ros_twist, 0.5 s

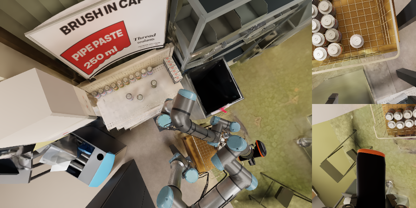R 363 -174 519, 45 -59 -67, 35 81 -48, 40. L 410 -25 105, -5 -3 -100, -95 31 4, 88. Camera -73 251 1365, 6 14 -99, 90 -44 -1

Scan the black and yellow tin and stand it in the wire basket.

right_twist: {linear: {x: 0.000, y: 0.000, z: 0.000}, angular: {x: 0.00, y: 0.00, z: 0.00}}
right_gripper: {position: 0.000}
left_twist: {linear: {x: 0.009, y: 0.136, z: 0.133}, angular: {x: 0.02, y: -0.03, z: -0.19}}
left_gripper: {position: 0.088}
